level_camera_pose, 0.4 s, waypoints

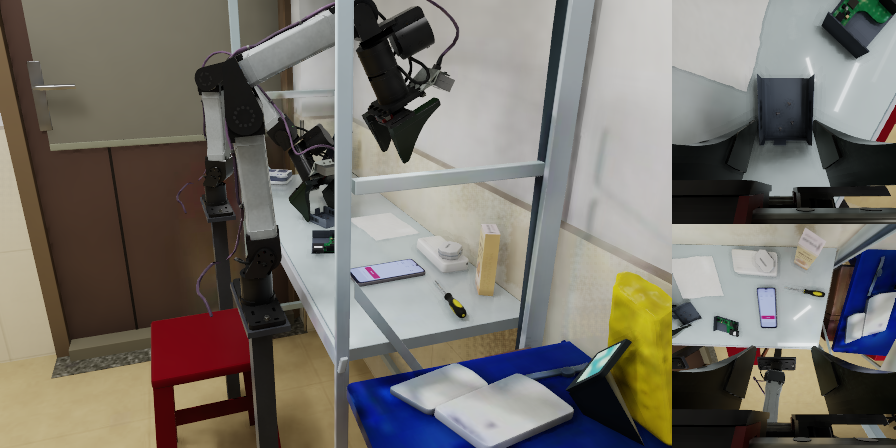R 112 229 980, 43 89 16, 33 1 -94, 87. L -43 511 1402, 44 73 -52, -76 -1 -65, 87. Camera 530, 0 36 93, 100 0 0
R528557495543589516533501406087 L489628600544573448424499435087

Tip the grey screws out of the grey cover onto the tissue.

L490628600545572447424500435087
